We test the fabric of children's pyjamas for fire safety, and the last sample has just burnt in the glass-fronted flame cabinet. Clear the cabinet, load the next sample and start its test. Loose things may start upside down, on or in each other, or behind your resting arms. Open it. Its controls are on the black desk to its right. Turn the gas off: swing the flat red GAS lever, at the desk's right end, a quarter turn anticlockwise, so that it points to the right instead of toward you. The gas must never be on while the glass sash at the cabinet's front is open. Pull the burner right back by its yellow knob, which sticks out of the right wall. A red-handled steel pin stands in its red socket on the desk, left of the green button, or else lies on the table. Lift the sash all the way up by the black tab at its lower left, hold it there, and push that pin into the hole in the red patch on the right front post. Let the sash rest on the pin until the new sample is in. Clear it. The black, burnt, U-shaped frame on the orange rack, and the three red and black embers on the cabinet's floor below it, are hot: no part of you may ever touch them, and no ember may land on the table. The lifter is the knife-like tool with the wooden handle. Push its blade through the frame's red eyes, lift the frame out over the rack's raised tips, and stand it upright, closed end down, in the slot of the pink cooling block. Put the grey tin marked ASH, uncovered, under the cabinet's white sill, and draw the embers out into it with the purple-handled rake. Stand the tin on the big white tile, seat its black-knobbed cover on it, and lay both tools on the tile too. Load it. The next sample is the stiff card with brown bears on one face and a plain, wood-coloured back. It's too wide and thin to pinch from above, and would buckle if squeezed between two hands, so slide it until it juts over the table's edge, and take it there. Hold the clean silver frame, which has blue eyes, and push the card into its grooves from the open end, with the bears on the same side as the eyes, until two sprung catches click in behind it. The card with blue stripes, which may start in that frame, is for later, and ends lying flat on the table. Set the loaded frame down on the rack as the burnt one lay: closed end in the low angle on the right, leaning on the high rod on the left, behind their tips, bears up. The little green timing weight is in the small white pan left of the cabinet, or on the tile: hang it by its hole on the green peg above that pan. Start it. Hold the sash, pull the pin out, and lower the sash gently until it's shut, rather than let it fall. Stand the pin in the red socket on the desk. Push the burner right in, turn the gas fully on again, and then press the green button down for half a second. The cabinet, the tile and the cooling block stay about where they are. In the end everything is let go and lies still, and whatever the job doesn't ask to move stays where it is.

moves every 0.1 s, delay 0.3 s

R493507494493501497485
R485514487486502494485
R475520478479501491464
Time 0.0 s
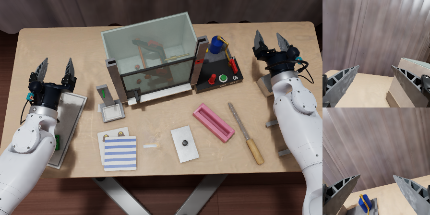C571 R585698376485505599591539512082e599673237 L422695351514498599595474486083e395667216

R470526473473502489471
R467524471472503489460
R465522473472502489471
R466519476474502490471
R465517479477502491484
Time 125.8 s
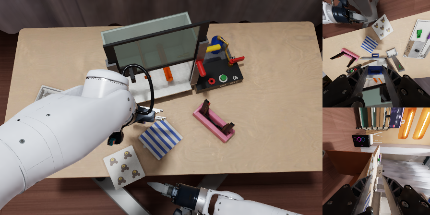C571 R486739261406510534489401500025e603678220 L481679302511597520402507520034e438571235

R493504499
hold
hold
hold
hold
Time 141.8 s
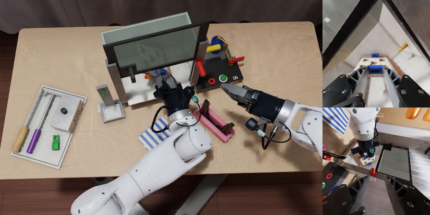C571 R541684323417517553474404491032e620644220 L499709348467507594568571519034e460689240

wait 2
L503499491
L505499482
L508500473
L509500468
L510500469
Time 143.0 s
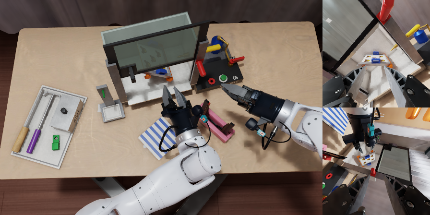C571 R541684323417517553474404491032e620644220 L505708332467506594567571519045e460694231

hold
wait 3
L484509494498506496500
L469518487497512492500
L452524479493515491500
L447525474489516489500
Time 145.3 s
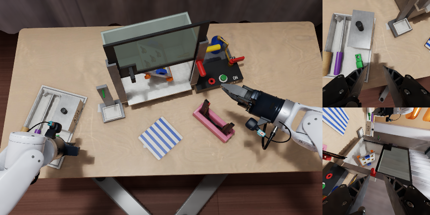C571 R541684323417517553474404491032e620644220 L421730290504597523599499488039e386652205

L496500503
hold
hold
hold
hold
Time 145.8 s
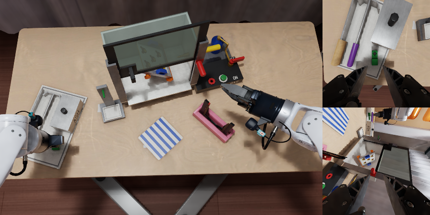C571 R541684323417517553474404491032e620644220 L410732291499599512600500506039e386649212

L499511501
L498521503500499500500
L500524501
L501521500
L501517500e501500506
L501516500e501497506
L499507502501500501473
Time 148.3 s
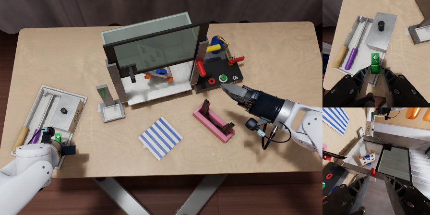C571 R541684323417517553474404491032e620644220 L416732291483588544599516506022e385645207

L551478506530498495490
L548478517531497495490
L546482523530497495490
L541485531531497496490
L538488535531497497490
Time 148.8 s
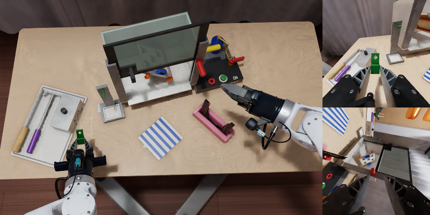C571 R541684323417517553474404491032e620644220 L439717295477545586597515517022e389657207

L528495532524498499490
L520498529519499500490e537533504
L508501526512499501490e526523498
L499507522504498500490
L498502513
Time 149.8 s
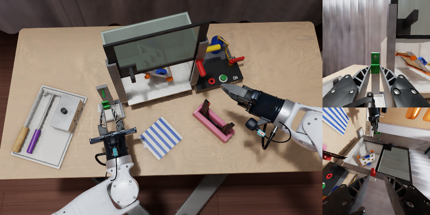C571 R541684323417517553474404491032e620644220 L457710319474488596596500526022e413687216

L498501508500500499490
L497501509
L498501508e504504495
L498501508e505506494
L497504506
L497503507
L498502507
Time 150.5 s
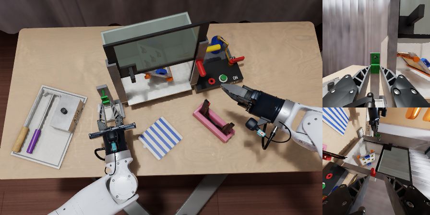C571 R541684323417517553474404491032e620644220 L456710323474488596597499526022e414687217

L498502506
L498503504
L499502502e502503496
L499502501e502503495
L499502499
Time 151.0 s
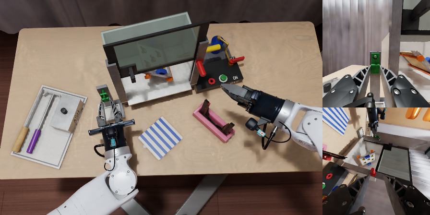C571 R541684323417517553474404491032e620644220 L455711326474488596597499526022e416688217

hold
hold
hold
L500501499499500500514
L500501499499500500511
L500500500500500500507
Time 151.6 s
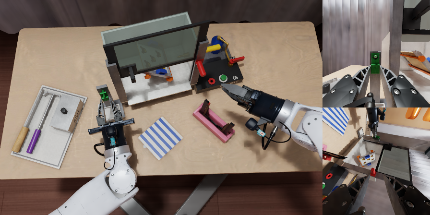C571 R541684323417517553474404491032e620644220 L455712326474488596597499526022e417689216

hold
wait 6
R495504504 L503502488
R491507508 L506503476
R487509510 L512500472498501500500
R486510510 L516492475497501500500
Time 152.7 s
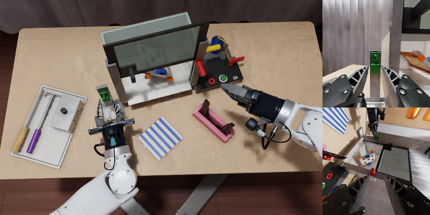C571 R541684323417517553474404491032e620645220 L455712325474488596596499527032e417689216

R486509509 L525473485495501501500e504506488
R487508509 L532459493494500503500e512509493
R493504506 L534449497494500501500
R497502502 L535449498493500501500
L532447503490500496500
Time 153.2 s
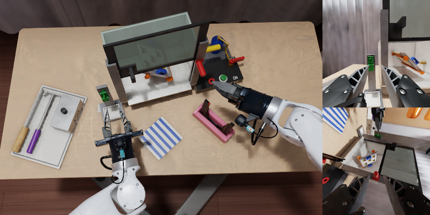C571 R535689327417517553474404491032e618650225 L464705316474493596596504526032e418691211

L530449506487500491500e550518507
L521457508490500490500e553518500
L513473506490499489500
L505487503494499494500
L502492501
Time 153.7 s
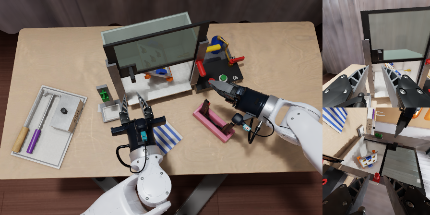C571 R534689328417517553474404491032e617651226 L480681317474513596597506525032e432696216

hold
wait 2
R494500509 L499502508
R487501517499499500500 L497503516
R484500519 L495504522
R486498519499499500500 L495504523e507500503
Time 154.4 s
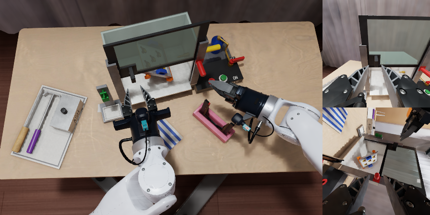C571 R534690328417517553474404491032e616652227 L482676319475521594597500526032e442699217

R491499517 L495504521e508501501
R494498516 L496506517
R497499509500500501474 L497503510500500500467
R498499503500500500474 L499499504501500500467
R500499500500500500486 L500499501500500500482
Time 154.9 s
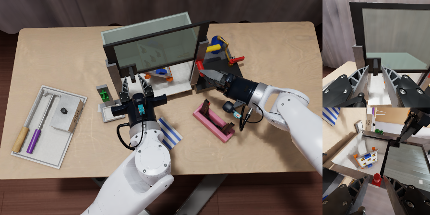C571 R528690337417519552474404492032e611656234 L479678329475521594597500526032e444698220

R500499500500500500491 L499499500500500500488
R500500500500500500491 L499499500500500500488
R500500500500500500491 L499499501500500500488
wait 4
L499497500
L500494500
L500491500
L500489500
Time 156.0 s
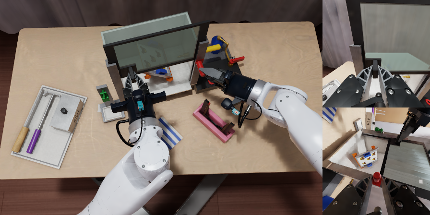C571 R528690339417518552474404492016e610657235 L479679331475521594597500525012e444698221

R501500493 L500492500
R503500486 L500495500
R505501482 L500496500e506502496
R505501481 L500496500e507502495
R505501481 L500497500
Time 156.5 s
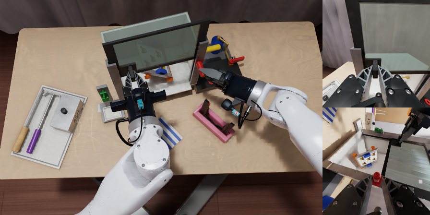C571 R528690337417518552474404492016e611657234 L479677331475522594597501525012e445698221

R505501482 L500497500
R504501489 L500498500
R502501496
hold
hold
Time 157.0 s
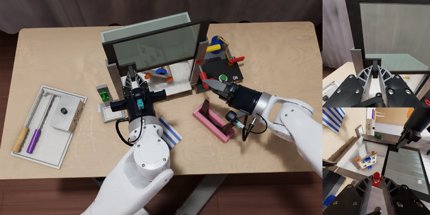C571 R530690329417518552474404492016e615653228 L479676331475522594597500526012e446698221

hold
hold
R503498496491504503490 L500511500
R506495493483508506490 L500523500
R509496495477512507490 L500532500
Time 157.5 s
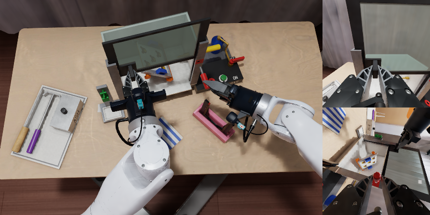C571 R530690328417518552474404492016e616652227 L479676331475521594597500525012e446698220

R511498500473514508490 L500534500
R510501507472514508490 L500535500
R510503515473515508490 L500535500
R508507521473515509490 L500535500
R508511524472515510490 L500534500
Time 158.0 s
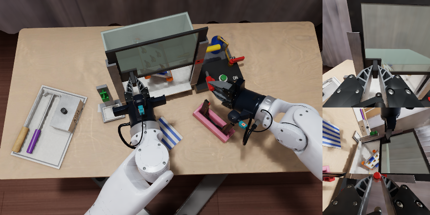C571 R534690327425532558488408536016e618648225 L479687331475521595597499526012e443699217

R507516527472515510490 L500534500
R507519529473515510490 L500534500
R506523529473515510490 L500533500
R506526529472515510490 L500533500
R504531525473514510490 L500528500
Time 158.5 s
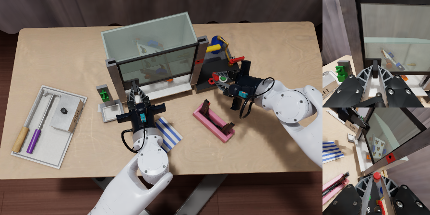C571 R540699338436554554517441579016e613652233 L479704331475521594597500526012e441700213

R503535522474514510490 L500523500
R502530514480511508490 L500516500
R500522510486508506490 L500511500
R499511505493503503490 L500508500
R497502503 L500507500
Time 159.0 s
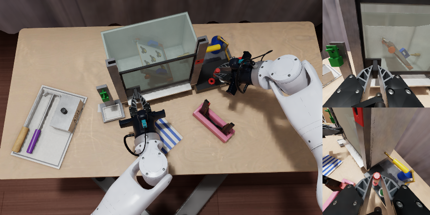C571 R544715349439569539546490588016e600658248 L479717331475521594597500526012e442700212

R498498502 L500507500
L500507500
L500505500
L500502500
hold
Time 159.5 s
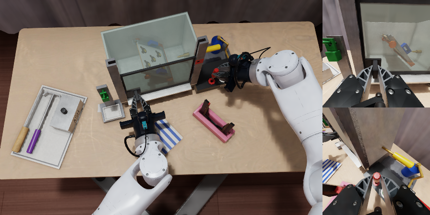C571 R544720351439571535550500587016e595660253 L479720331475521594597500526012e442700212

L500502500
L500502500
L500502500
L500502500
L500502500
R500503499 L500502500
R499506499 L500502500
R500507499 L500502500
R500508499 L500502500
R500508499 L500502500
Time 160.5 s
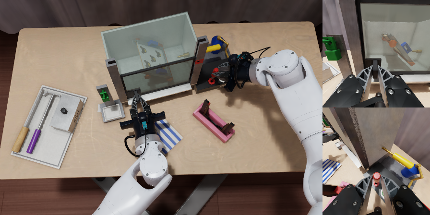C571 R544720351438570535549500587016e595660253 L479721331475521594597500526012e442700212

R500507499 L500502500
R500507499 L500502500
R501509500 L500502500
R501508499 L500502500
R500507499 L500502500
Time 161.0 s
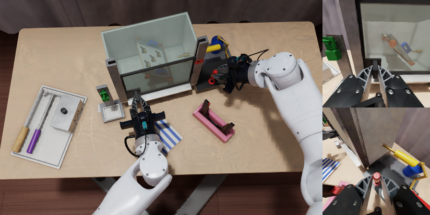C571 R544723351438570535549500587016e594661253 L479721331475521594597500526012e442700212

R500508500 L500502500
R500507500 L500502500
R500509499 L500502500
R500509499 L500502500
R500507499 L500502500
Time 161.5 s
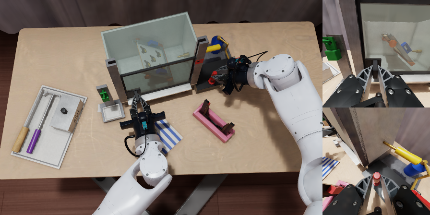C571 R544725351438570535549500587016e593662253 L479721331475521594597500526012e442700212

R500507499
R500508500
R500508500
R500504499
R500502499
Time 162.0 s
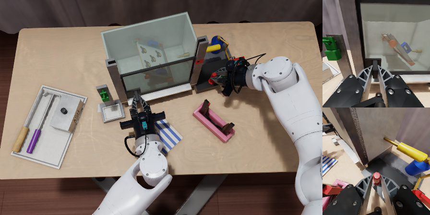C571 R544729351438570535549500587016e591663254 L479721331475521594597500526012e442700212

hold
hold
hold
hold
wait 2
R500500500500500500516 L500502500500500500524
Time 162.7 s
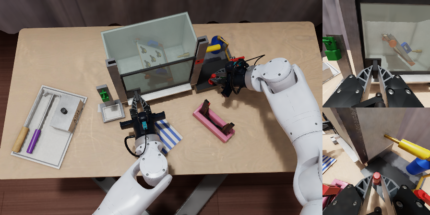C571 R544730351438570535550500587016e591663254 L479721331475521594597500526012e442700212

R500500500500500500516 L500502500500500500524
R500500500500500500511 L500503499500500500518
L500502499
L500502499
hold
hold
